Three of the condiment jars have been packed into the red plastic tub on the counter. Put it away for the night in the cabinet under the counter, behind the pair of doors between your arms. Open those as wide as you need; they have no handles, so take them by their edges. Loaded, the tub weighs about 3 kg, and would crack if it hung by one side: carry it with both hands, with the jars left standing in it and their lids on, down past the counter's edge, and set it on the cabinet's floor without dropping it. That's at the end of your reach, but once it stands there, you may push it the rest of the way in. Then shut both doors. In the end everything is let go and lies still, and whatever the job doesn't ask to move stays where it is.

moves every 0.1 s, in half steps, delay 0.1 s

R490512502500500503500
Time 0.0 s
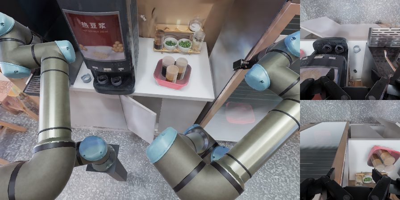C557 R613645391506588548400501510088 L390648411507588547401502511088

R479524503499502507500
R455552506500504516487
R440572508498506520487
R418600511500506527480
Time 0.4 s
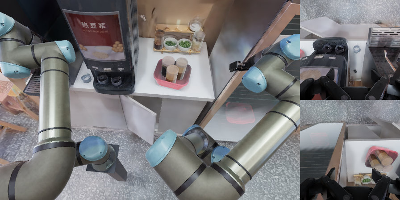C557 R609651392501588547401495511081 L390648411507588547401502511088

R407610512499508528492
R400618513499508531485
R400618513498508533492
R400620513499508534485
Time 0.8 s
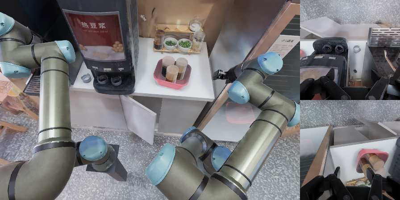C557 R592670394487588547404478516062 L390648411507588547401502511088

R400620513499510534491
R400620513498510533484
R400618513498508533491
R400618511498508533484
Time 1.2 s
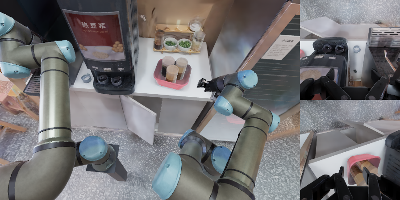C557 R575692396472584547412458522045 L390648411507588547401502511088

R399620512499508534492
R399620512498508533485
R400620513498508533492
R400620511498508533483
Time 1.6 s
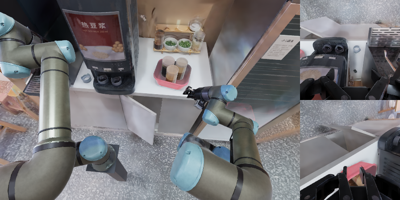C557 R557713399458577549423441526030 L390648411507588547401502511088

R400622511498508533491
R404616512498508533484
R435578507497506521492
R437576505497506521492
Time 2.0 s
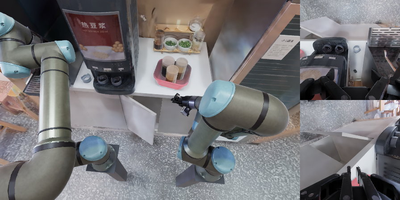C557 R540734401446568550438428530012 L390648411507588547401502511088

R459546504499504513500
R435582504497504521492
R430586510500506524492
R415618508499506526493
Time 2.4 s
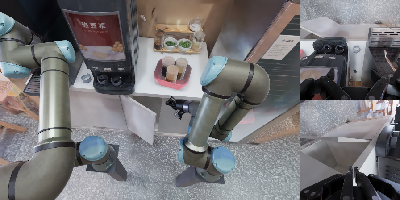C557 R530745402441562552447422533004 L390648411507588547401502511088

R428612509498506520500
R448604505499502510500
R459602504499502507500
R472590502
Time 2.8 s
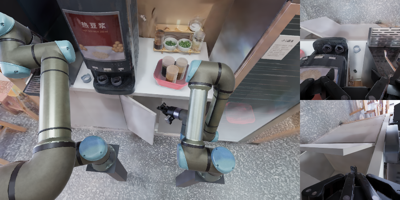C557 R518765404436555553457416534000 L390648411507588547401502511088

R477582501
R483560501
R487546499
R494522500
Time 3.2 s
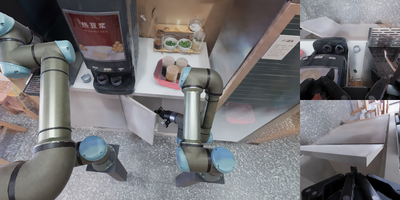C557 R514779404435554553458416535000 L390648411507588547401502511088

R497510500
hold
hold
R490500494498496499500
R478500486498492499500
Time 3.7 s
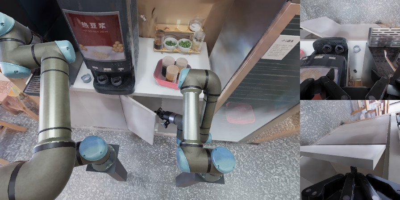C557 R514781404435555553458416535000 L390648411507588547401502511088

R450498466498482496500
R432498450498476496500
R404498431498468493500
R395500426497466495500
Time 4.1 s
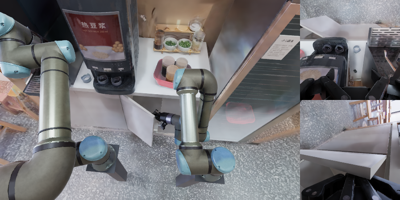C557 R504781397431557545453418531000 L390648411507588547401502511088

R382500428497462492500
R386500439497462492500
R385498452499462492500
R387498459498464493500
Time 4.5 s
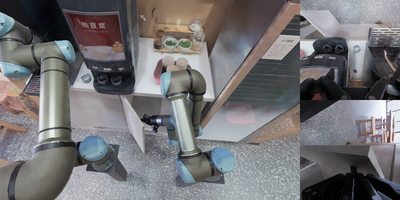C557 R484781385425561527443421521000 L390648411507588547401502511088

R389498472500466494500
R391498476498468496500
R400498484500472497500
R406498486500474500500
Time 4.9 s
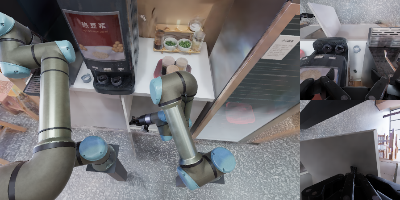C557 R464781380424564510437423509000 L390648411507588547401502511088

R415498494501476498500
R419498495500478500500
R429496499500482500500
R436498500502486501500
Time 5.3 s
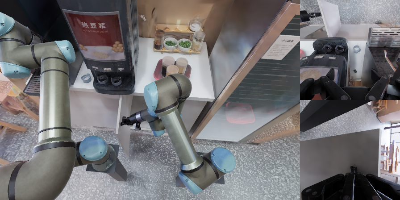C557 R449781378424565499435424500000 L390648411507588547401502511088

R449498503502490501500
R455500503500494500500
R470502500
R474502499
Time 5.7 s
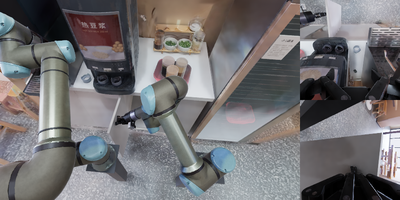C557 R440781379423564495436423496000 L390648411507588547401502511088

R487502499
R492502501
hold
hold
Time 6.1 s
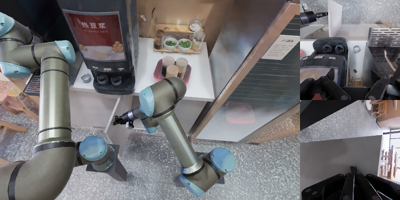C557 R438781379423564495436423496000 L390648411507588547401502511088

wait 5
R514498502
R527496505
R555490511500504500500
R568484517500508500500
R582484527500522500500
